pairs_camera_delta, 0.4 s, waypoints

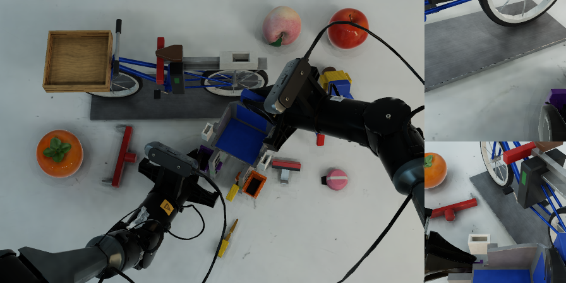R 67 -66 825, -74 -21 63, 49 -82 30, 14. L -28 29 934, 41 -56 72, 89 41 -18, 4. Camera 934, 0 -34 -94

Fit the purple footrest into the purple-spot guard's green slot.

R: position x=+7 y=-7 z=+8 rotation rx=+0.0 ry=+1.0 rz=+1.7 grip=-14 | L: position x=+4 y=+1 z=+0 rotation rx=+0.1 ry=-0.1 rz=+0.7 grip=+16
